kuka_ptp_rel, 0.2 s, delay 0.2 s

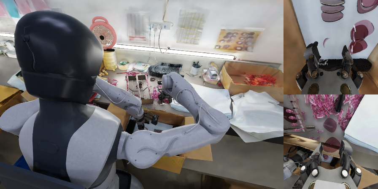R joints 22 -27 -14 -100 4 20 71, 470 -304 229, 26 7 -96, 29 -96 1, 57. L joints 163 112 -141 -72 -18 -8 -35, 306 -191 74, -1 -28 -96, -100 3 0, 73. Camera -181 -279 935, 68 15 -71, 22 -98 0

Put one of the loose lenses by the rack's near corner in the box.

R: GRIP(16.1)
L: PTP_REL {A1 -2.39, A2 -3.59, A3 -3.50, A4 -4.57, A5 -0.77, A6 3.78, A7 -2.39}
L: GRIP(73.9)
